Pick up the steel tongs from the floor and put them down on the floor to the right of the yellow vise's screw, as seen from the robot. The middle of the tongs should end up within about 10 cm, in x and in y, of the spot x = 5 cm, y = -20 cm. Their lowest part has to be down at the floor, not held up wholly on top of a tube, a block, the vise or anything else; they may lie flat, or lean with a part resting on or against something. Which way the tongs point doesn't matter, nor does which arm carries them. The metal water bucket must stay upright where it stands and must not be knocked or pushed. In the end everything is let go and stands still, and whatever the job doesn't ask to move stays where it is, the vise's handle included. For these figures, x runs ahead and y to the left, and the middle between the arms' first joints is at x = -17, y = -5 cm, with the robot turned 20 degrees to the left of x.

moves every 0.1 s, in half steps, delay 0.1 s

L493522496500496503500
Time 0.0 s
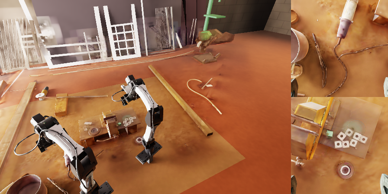C535 R467679486466587535572501569098 L370683392471590533572498569098

L485544489500492503500
L482560481500488506494
L482558475502486507494
L482558472503484508493
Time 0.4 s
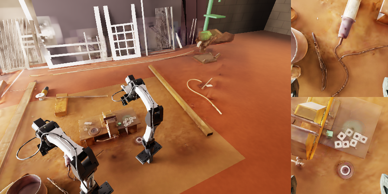C535 R467679486466587535572501569098 L368693391470590532571498571094

L481558474503484508500
L479562475500484508495
L479562475500484508500
L479562475500484508494
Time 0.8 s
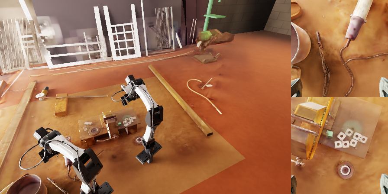C535 R467679486466587535572501569098 L364705388465589530566500575088

L479562472500484508500
L481560474500486508494
L481562474500486508500
L481562477500486508495
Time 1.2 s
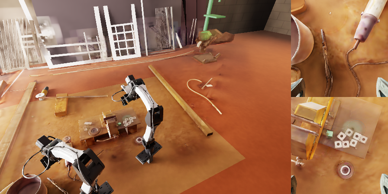C535 R467679486466587535572501569098 L361718385460587528561502580081

L481562477500486508500
L481562477500486508495
L481566477500486506500
L481570477499486504495
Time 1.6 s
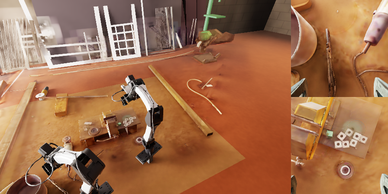C535 R467679486466587535572501569098 L358730383454585526556505583075

L482574478497488503500
L485576478497488503495
L485576478497488503500
L485574478499490501500
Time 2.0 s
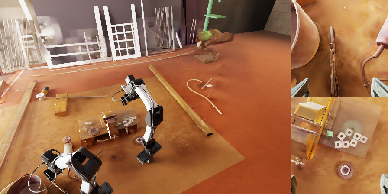C535 R467679486466587535572501569098 L355742381450583524552507585069

L489570479499490501500
L494546483499492499500
L497540486499494499500
L488532489500494503500
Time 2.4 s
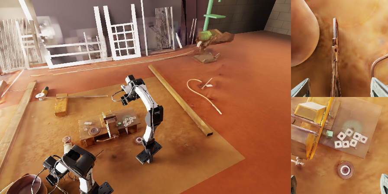C535 R467679486466587535572501569098 L354753379449583522549507587068

L491530489
L497528489499496499495
L493522490499496501495
L494520492
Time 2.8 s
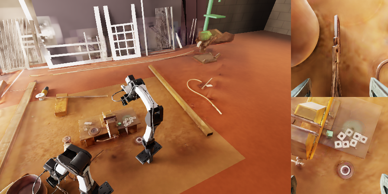C535 R467679486466587535572501569098 L353758378448583521548507587065

L497514492
L497512492
L493512493
L494518492
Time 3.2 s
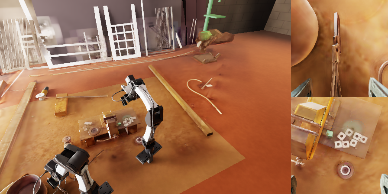C535 R467679486466587535572501569098 L353761378448583521548508588064

L494518492
L497512492
L495504493
L495500493
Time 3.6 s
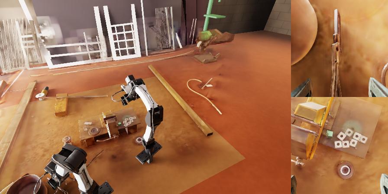C535 R467679486466587535572501569098 L353763377448583521547508588064

L494500495
L494500495
L494500495
L496500496
hold
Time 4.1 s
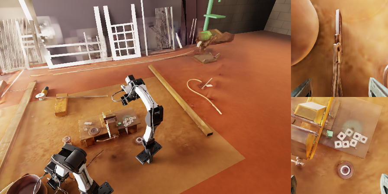C535 R467679486466587535572501569098 L352763377448583520547508588064

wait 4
L494508492497500489500
L488516483492500476500
L480524492495502482500
L465518508
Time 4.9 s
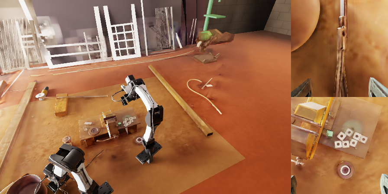C535 R467679486466587535572501569098 L355768373457589515545507589064

L474526514504506504500
L483528512503504503500
L489520512
L495518509503504500486
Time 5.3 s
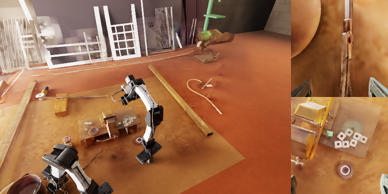C535 R467679486466587535572501569098 L351773373456589514545508589064

L495518509503504500486
L497518509503504500492
L499516507
L500514506
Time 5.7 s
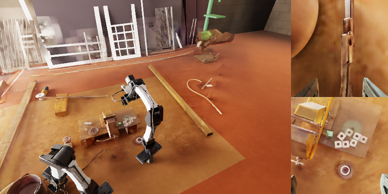C535 R467679486466587535572501569098 L350776373456588515546508589050

L503518506
L505518507
L506514505
L507508504
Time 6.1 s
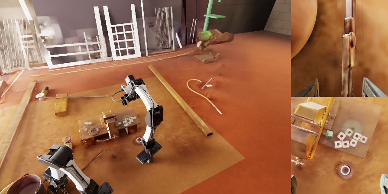C535 R467679486466587535572501569098 L350779373455588515545508589050

L506504505
L506502505
L506502505
L506502505
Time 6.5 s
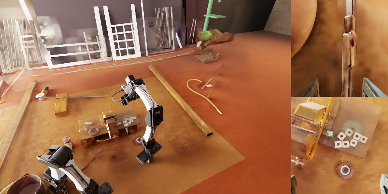C535 R467679486466587535572501569098 L350779373455588515546508589050

L506502505
L504502504
L502502504
hold
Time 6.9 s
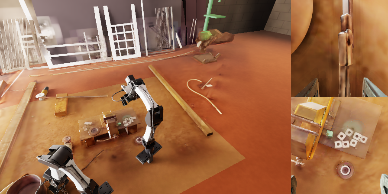C535 R467679486466587535572501569098 L351779374456588516547507588050

hold
hold
hold
L499500501500500500460
L499498501500500500460
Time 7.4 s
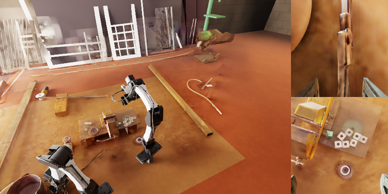C535 R467679486466587535572501569098 L351779374456589516547507588040

L499498501500500500471
L499498499499498501485
L497498497499498501486
L497498497499498501486
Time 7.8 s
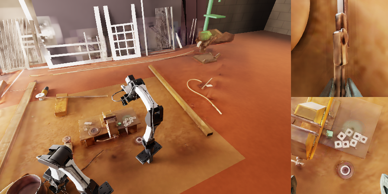C535 R467679486466587535572501569098 L351779374457588517547506588015

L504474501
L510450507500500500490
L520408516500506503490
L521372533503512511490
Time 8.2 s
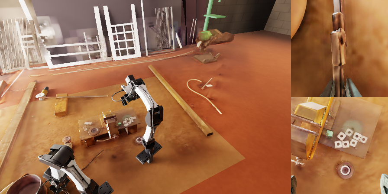C535 R467679486466587535572501569098 L355778373463592515548505588014

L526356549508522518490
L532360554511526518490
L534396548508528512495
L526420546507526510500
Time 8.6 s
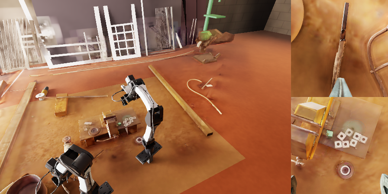C535 R467679486466587535572501569098 L364759377463591519556506582000

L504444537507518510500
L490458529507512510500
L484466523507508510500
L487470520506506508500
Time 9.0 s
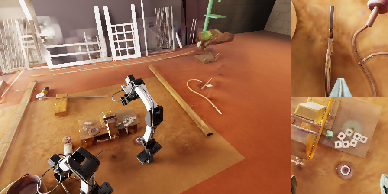C535 R467679486466587535572501569098 L367754380464591522562506578000

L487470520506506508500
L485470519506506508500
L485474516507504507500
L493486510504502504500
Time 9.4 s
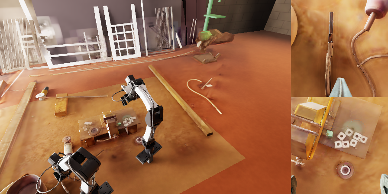C535 R467679486466587535572501569098 L366752382462589524563507577000

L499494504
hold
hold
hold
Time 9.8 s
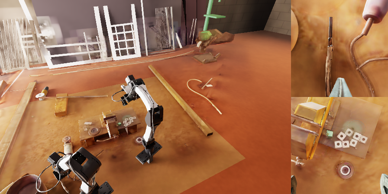C535 R467679486466587535572501569098 L366750382461589525564506577000

hold
L493516490497500492540
L485532481491502483540
L482554472488504478530
L483568465486504476507
L488572469488504478500
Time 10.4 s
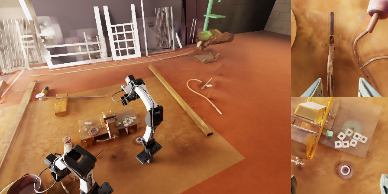C535 R467679486466587535572501569098 L363755381468592522565504576043

L485572475489504482500
L489570479492502488500
L492570479494502489500
L501550482495500490500
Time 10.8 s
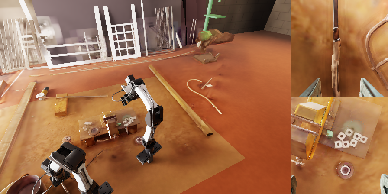C535 R467679486466587535572501569098 L361765378476595518567502574045

L505548483497500492500
L501544487
L507546487497498492500
L515546484495498490500
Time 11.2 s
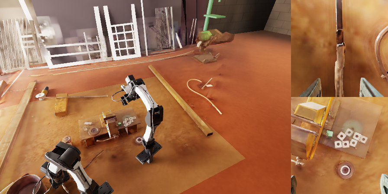C535 R467679486466587535572501569098 L359771377477596518568502574045

L514542485497498492500
L512538484497498494500
L516534482497498492500
L519534482497498492500
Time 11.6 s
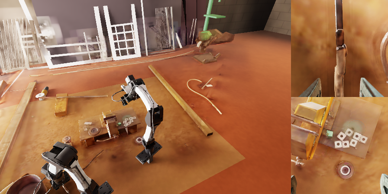C535 R467679486466587535572501569098 L358774378478596518568502573045

L519536482497496492500
L519538482497496492500
L523540481495496490500
L523534481495496490500
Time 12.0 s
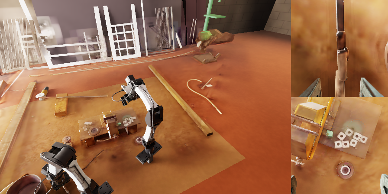C535 R467679486466587535572501569098 L358777378478596518568502573045

L523528481497496492500
L523522481497496492500
L523522481497496492500
L526522481497496492500
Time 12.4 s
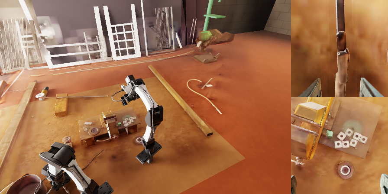C535 R467679486466587535572501569098 L358778378478596518568502573045

L526524481497496492500
L525522482497498492500
L522516485497498492500
L511508494
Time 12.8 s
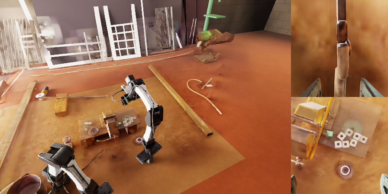C535 R467679486466587535572501569098 L359780376480597517567501574045

L507504498
L507502498
L504502498
hold
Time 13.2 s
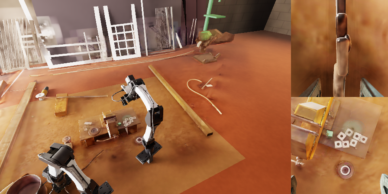C535 R467679486466587535572501569098 L360780375481597516567501574045

hold
hold
L500500500500500500460
L500500500500500500460
L500500500500500500477
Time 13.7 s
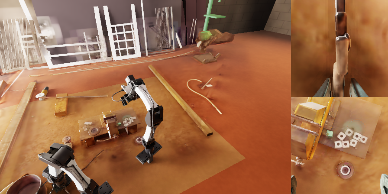C535 R467679486466587535572501569098 L361780375481597516567501574018

L500500500500500500488
L500500500500500500488
L500500500500500500488
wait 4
L500478500
L500458500
L497416503500504503490
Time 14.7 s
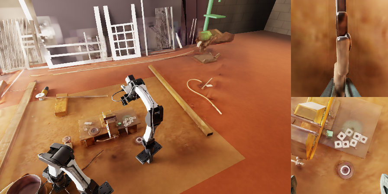C535 R467679486466587535572501569098 L362780375484597515567500574013

L481380512503508511490
L467356527508514521490
L455346540512520528490
L461368543511522526490
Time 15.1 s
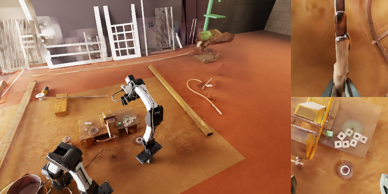C535 R467679486466587535572501569098 L369767372493599512569496573013

L469392545511522524490
L473428538509518519490
L466446531509510519490
L464454527509508519490
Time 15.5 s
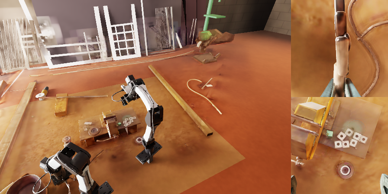C535 R467679486466587535572501570098 L370757375491599514574497567013

L463456525509506519490
L463456525509506519490
L463456525509504517490
L468462522508504515490
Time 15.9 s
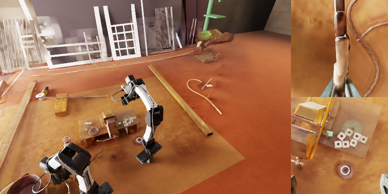C535 R467679486466587535572501570098 L369755376489598516575498566013

L481476515505502510490
L495492506
L496498502
L496498502
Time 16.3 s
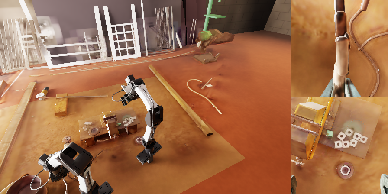C535 R467679486466587535572501570098 L366752378484597518576500565013

hold
hold
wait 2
L519474509500510500490
L536448520500522500490
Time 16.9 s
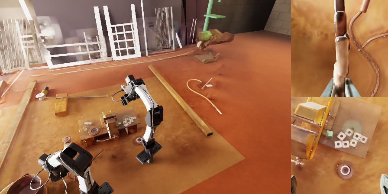C535 R467679486466587535572501570098 L366751378485597518577500564013

L558424532501534501490
L565416539504542504490
L575426540504544504490
L576440535504544501490
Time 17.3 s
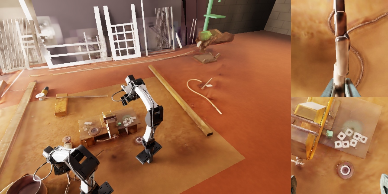C535 R467679486466587535572501570098 L376739383489597520587500549013

L575452531503542500490
L572458528503540500490
L547474519501526501490
L547476517501526499490
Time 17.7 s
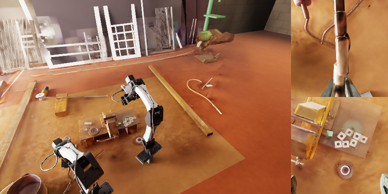C535 R467679486466587535572501570098 L389731388494597524596499528013

L556474516499530499490
L572470520499538499490
L573466524503540500490
L573470524501540499490
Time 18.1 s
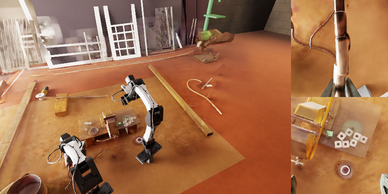C535 R467679486466587535572501570098 L399726391499597524600499509013

L575476526500540497490
L576482530500540497490
L576486533500538497490
L575492534497534497490
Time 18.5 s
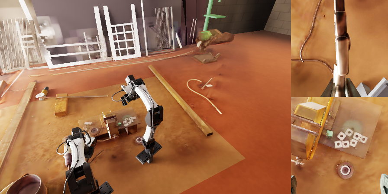C535 R467679486466587535572501570098 L412722397505597525598500482013

L572498537494532497490
L569504540493528496490
L567508543494526497490
L564508549496526499490
